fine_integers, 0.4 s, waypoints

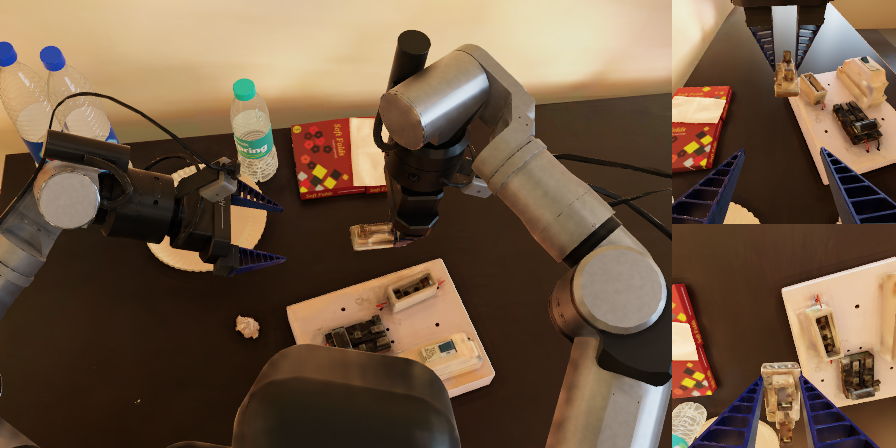R 446 -50 129, -1 3 -100, -97 -24 0, 36. L 417 109 136, 19 -88 -44, -98 -22 0, 77. Camera -41 -34 994, 49 7 -87, 14 -99 0
44565,-5044,12891,-24582,19253,394,3598,41659,10931,13633,17343,-13873,10711,7658

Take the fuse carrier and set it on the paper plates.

44165,-2069,13438,-24233,19616,439,30,42224,9011,14340,16952,-14124,10641,7574
